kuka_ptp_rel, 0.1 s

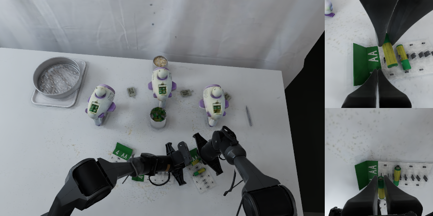R joints 19 106 -60 15 48 62, 303 -166 54, -1 16 -99, -82 -56 -9, 12. L joints -52 122 -65 56 -15 -43, 292 -113 13, 27 -64 -72, -92 -39 0, 0. Camera 14 -20 1003, 46 2 -89, 9 -100 2

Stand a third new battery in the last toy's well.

R: PTP_REL {A1 0.01, A2 -3.16, A3 2.77, A4 -1.13, A5 -4.59, A6 -3.71}
R: GRIP(0.0)
